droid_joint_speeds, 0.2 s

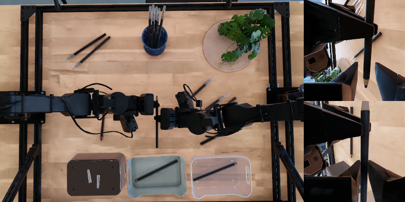R joints 9 100 44 25 9 95, -43 -3 99, 2 85 -52, -2 -52 -85, 8. L joints 1 98 43 23 2 91, 2 7 101, -2 -85 -53, 1 53 -85, 19. Camera -19 12 859, 4 1 -100, -2 -100 -1

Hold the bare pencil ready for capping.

[0.00, 0.00, 0.00, 0.00, 0.00, 0.00, 1.00, 0.00, 0.00, 0.00, 0.00, -0.01, -0.01, 0.72]
